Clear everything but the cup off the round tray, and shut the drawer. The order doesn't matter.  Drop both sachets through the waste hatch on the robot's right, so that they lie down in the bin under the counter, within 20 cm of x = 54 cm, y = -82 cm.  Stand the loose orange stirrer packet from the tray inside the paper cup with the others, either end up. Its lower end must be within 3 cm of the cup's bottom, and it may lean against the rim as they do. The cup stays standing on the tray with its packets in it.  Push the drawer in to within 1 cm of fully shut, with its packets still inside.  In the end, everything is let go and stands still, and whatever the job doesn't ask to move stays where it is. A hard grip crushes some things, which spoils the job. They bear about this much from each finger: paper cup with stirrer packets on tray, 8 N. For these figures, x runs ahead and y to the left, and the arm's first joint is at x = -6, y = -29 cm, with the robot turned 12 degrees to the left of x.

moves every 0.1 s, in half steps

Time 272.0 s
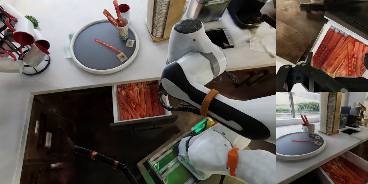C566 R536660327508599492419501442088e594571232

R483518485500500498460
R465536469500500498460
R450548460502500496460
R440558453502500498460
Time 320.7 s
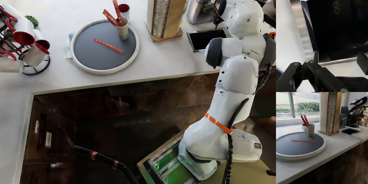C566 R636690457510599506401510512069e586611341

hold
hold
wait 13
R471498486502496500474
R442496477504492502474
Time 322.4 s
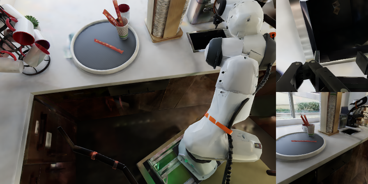C566 R635690457510599506401509512062e585609340

R423494468504490504477
R408490460506488503486
R404488452506486503495
R405490446506486503500
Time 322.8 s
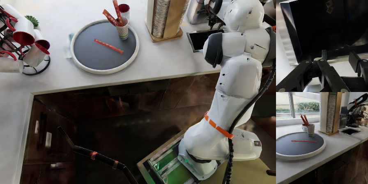C566 R622689455507599509400507506043e580600336

R407492442506486503500
R409492441508486503500
R413492441508486503500
R413490443508486503500
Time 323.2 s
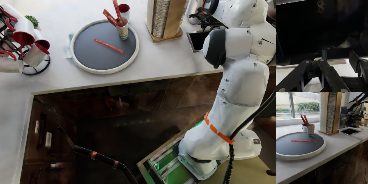C566 R608688449504599512400504499043e574590330

R413490443508486501500
R413490445508486501500
R413490447510484501500
R413490447510484501500
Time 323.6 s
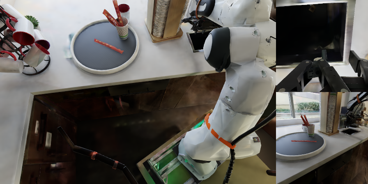C566 R593688443500599515400501492043e571582323

R417490449510486501500
R417488449510486501500
R418488451510486501500
R420488451510486501500
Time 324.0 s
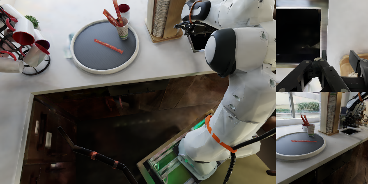C566 R579687438496598518401499485043e568577316

R420488453510486501500
R420488453510486501500
R420488455510486501500
R418488455510486503500
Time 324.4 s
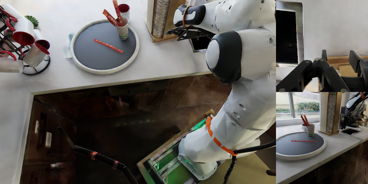C566 R566686432493598521402498478043e566573311

R418488457510486503500
R420488459512486503500
R418488461512486503500
R416488461512486505500
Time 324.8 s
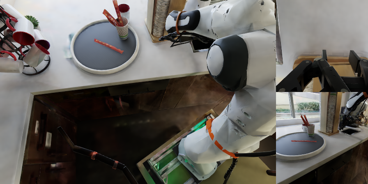C566 R552685426490597523404497471043e564570306

R417488463512486505500
R417486465513484507500
R415486467513484507500
R417488469513482507500
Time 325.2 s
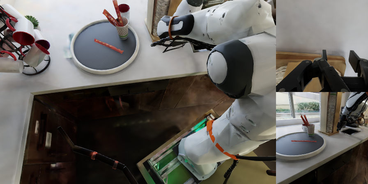C566 R538684422484595526407495462043e563568302

R415488473513482507500
R416488475513482507500
R416488479515482507500
R414488481515480507500
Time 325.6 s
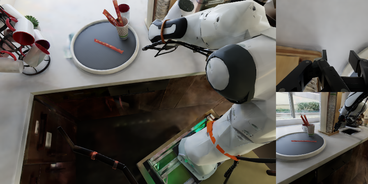C566 R523683418478593528412493453043e561567300

R414490483515480507500
R414490485515480507500
R415490489517478507500
R413490491517478507500
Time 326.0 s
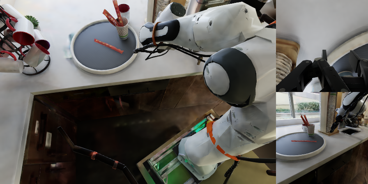C566 R509682415471591530418493443043e559567299

R413494495517476507500
R412496501517476509500
R410500508517476509500
R411502513517476509500
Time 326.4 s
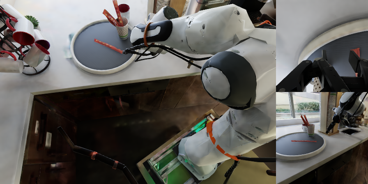C566 R494680411462587531427493431043e556568299

R409502522517474509500
R408502528517474509500
R410502532517474511500
R414502533517476511500
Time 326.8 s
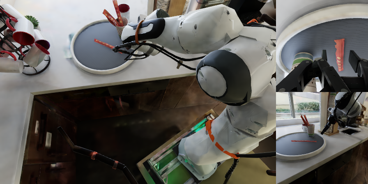C566 R480680411454583530439495421043e554570303

R425504534515480509500
R437504535515484509500
R459504534511490507500
R466504531510492505500
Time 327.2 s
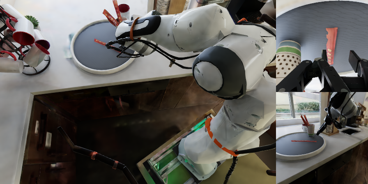C566 R470680411448580529447497415043e553572307

R472502530508494505500
R472502528508494505500
R474502526508496505500
R476504526508498503500
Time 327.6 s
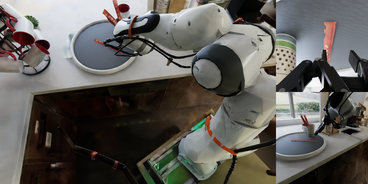C566 R466679412445579528452498413043e553574309

R478504526506498503500
R480504524506498503500
R480504524506498503500
R486504523506500503500
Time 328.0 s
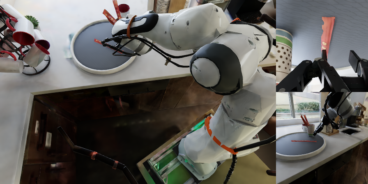C566 R463679412443578528454498411043e552575310

R492504525506500501500
R498504524
R500504524
R500504522
